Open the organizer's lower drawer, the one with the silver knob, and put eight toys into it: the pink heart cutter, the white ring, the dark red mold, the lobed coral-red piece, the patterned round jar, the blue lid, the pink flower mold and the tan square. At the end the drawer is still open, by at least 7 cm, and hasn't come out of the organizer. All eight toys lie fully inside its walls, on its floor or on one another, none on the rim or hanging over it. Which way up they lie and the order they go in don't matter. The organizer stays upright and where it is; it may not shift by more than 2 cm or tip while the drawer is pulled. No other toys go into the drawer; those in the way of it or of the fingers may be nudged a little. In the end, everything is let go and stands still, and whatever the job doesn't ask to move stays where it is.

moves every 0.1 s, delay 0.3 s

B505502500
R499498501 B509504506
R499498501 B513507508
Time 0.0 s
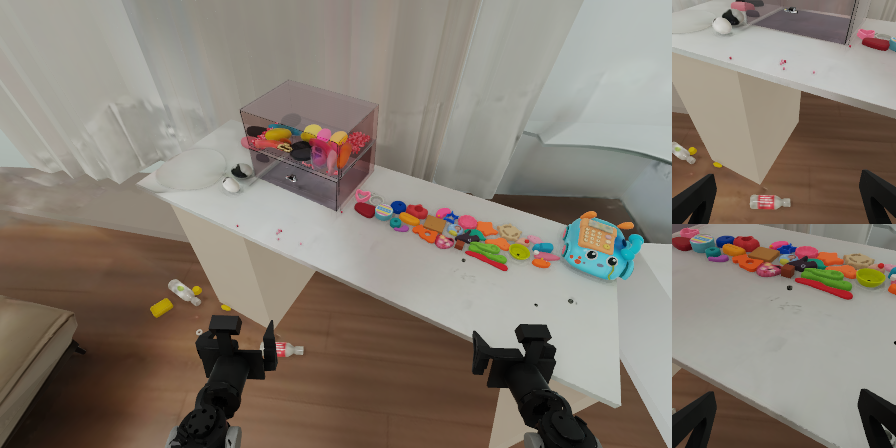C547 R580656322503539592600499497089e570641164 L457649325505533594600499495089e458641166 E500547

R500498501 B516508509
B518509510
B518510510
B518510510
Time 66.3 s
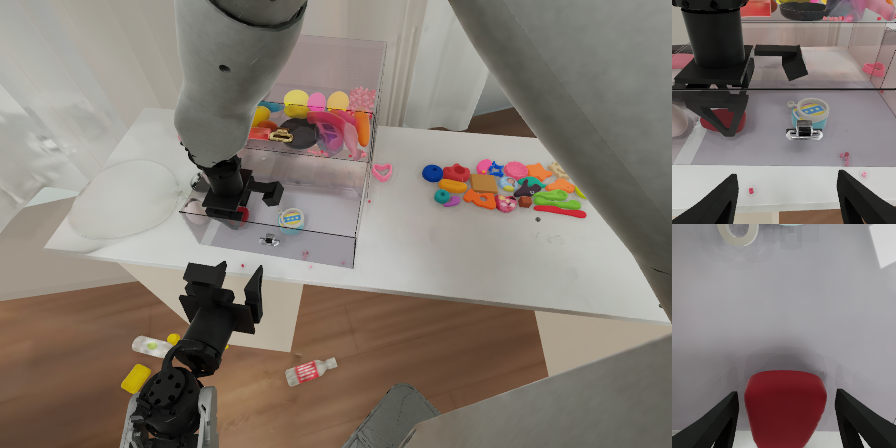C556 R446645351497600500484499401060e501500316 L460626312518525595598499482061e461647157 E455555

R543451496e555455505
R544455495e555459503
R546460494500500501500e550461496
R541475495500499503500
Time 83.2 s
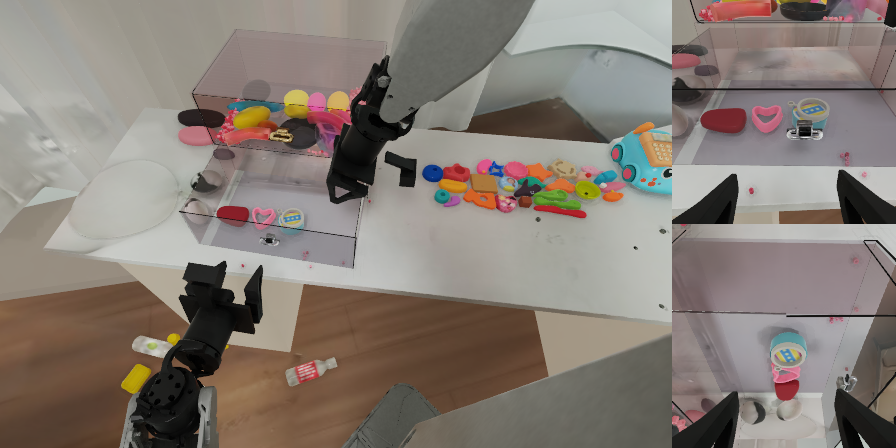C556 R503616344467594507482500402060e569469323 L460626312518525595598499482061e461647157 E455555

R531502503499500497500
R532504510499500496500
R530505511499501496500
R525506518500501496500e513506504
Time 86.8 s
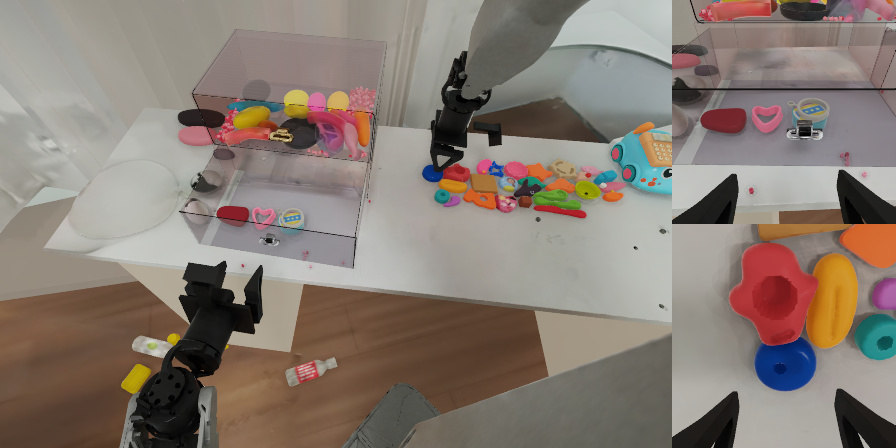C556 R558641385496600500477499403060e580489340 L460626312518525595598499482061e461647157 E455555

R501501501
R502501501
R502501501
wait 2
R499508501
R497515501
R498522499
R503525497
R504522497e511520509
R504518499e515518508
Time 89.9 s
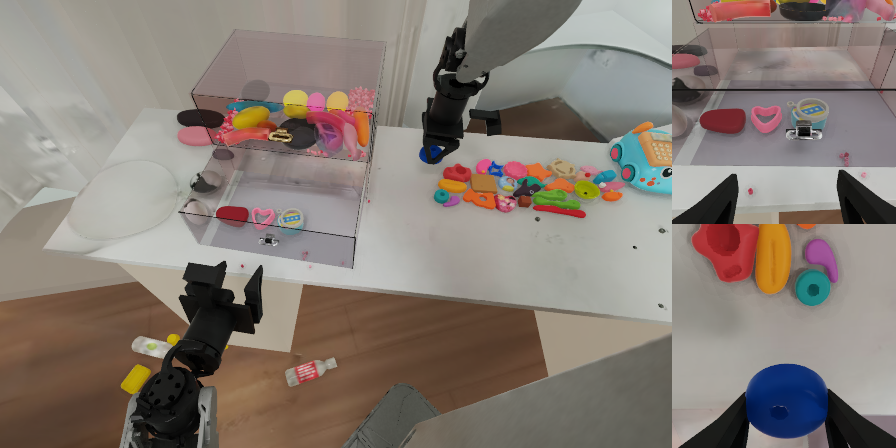C556 R547622373496600501484501401045e584477330 L460626312518525595598499482061e461647157 E455555

R502503499
R501503499
R500503499
R501503499
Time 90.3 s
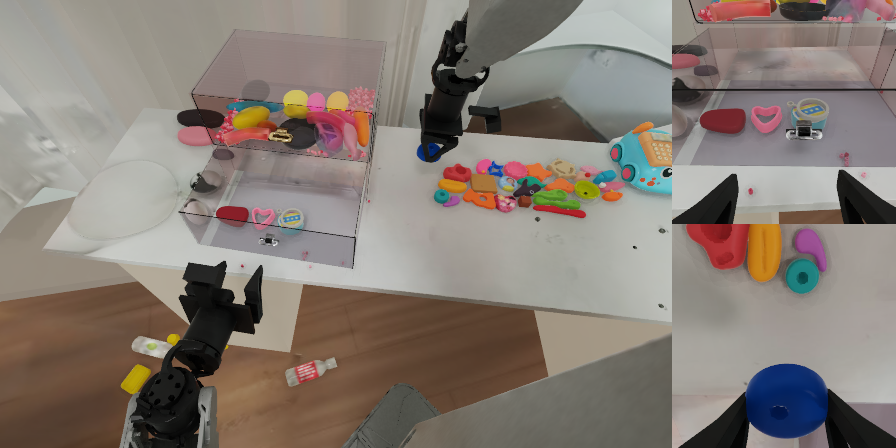C556 R547623373496600501484501401045e584475328 L460626312518525595598499482061e461647157 E455555

R501503499
R501503499
R501503499
R501503499
R501503499
R501503499
R500502500
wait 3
R492498487
R484495475
R480494470
R479492472
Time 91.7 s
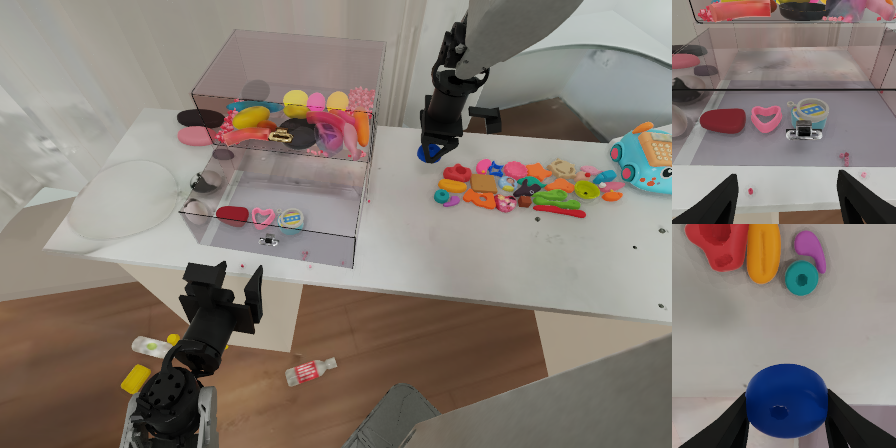C556 R547623373497600502482501402045e584475328 L460626312518525595598499482061e461647157 E455555

R480492472
R482493474
R480493472
R481493472
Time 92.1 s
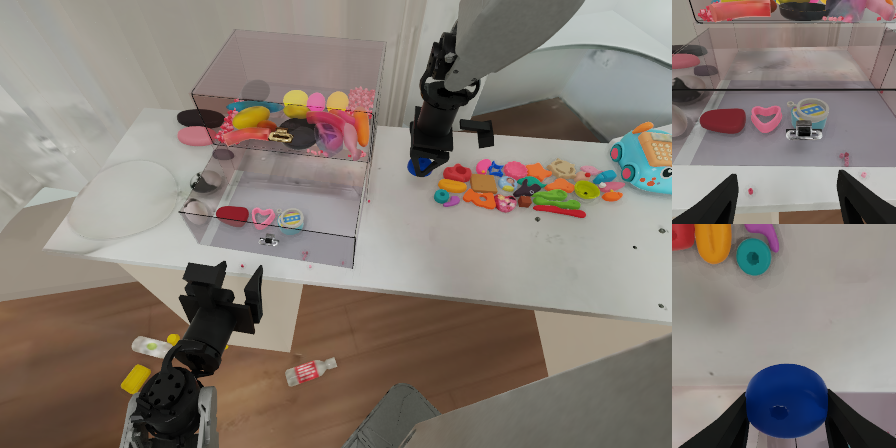C556 R538621361496600501482500402045e582472326 L460626312518525595598499482061e461647157 E455555

R482493473
R478493476e495497496
R474494478e492499499
R474495479
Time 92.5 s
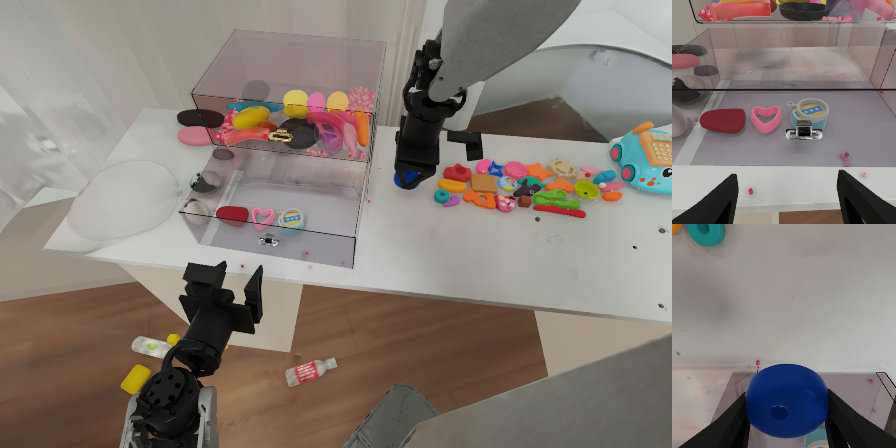C556 R530618350496600501483500402045e579469323 L460626312518525595598499482061e461647157 E455555

R473499488
R468501496
R469503498
R469502505
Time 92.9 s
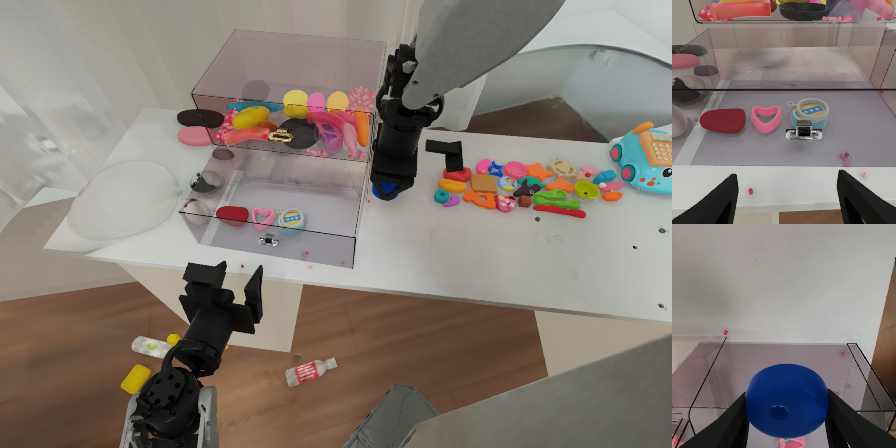C556 R519616342495600501483500402045e574468323 L460626312518525595598499482061e461647157 E455555

R468502506
R469503507
R468507506e477513510
R468511506e476517512
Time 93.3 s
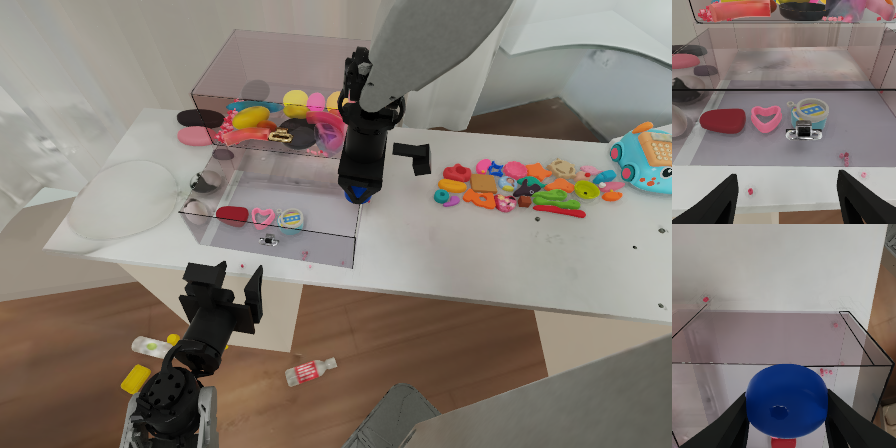C556 R505616343495600501483500402045e565470325 L460626312518525595598499482061e461647157 E455555

R470513505
R472516505
R470518505
R471518504
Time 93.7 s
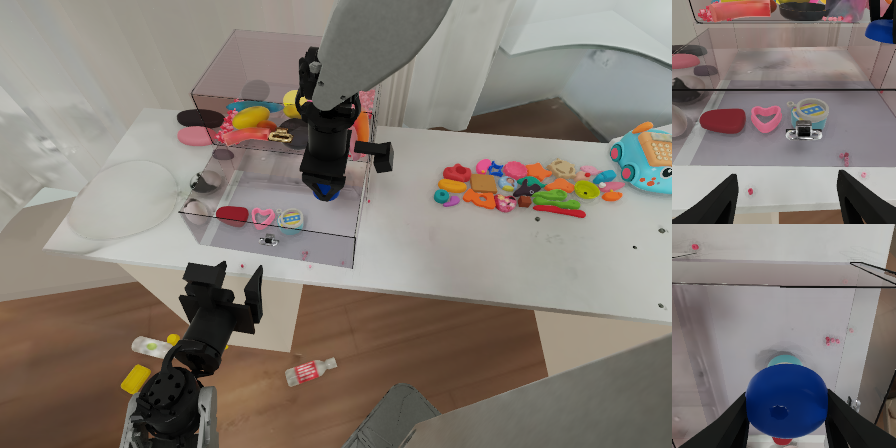C556 R491618345495600501483500401045e555475328 L460626312518525595598499482061e461647157 E455555

R472519504
R471520505
R472520505
R472521503
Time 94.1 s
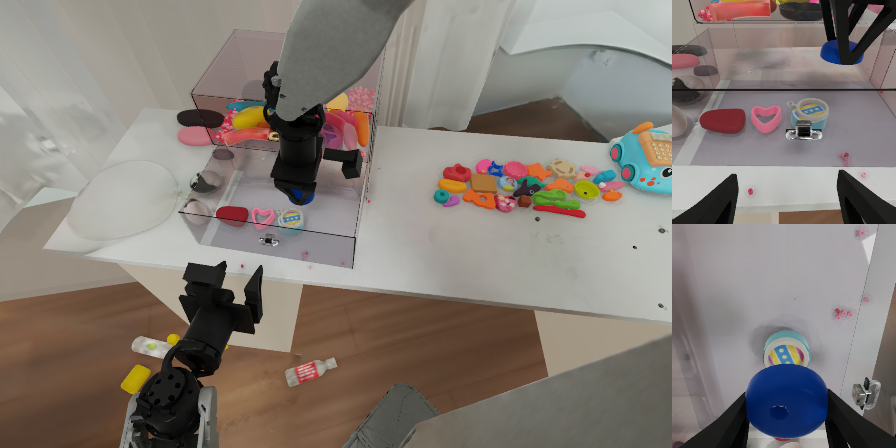C556 R480624347495600501483500401045e544481331 L460626312518525595598499482061e461647157 E455555

R471521504
R472520504e466519496
R476520503e467517494
R478518501
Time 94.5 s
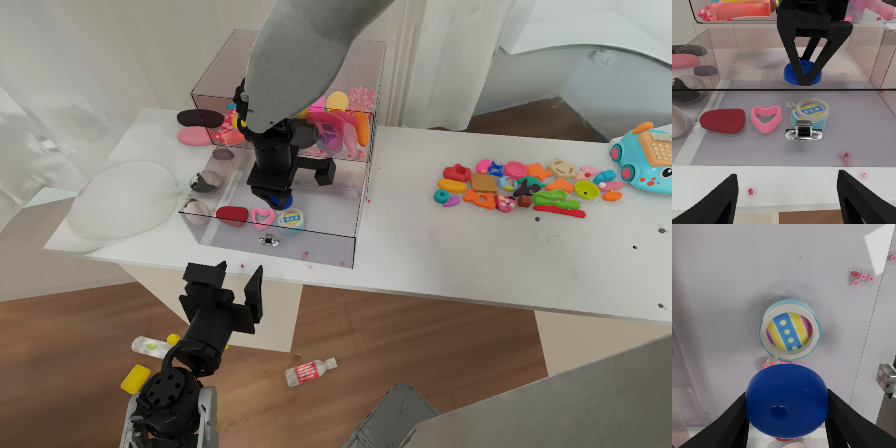C556 R468631350495600501483500401045e534489332 L460626312518525595598499482061e461647157 E455555

R482517501
R490512500
R495511500e484506493
R497511500e483504491
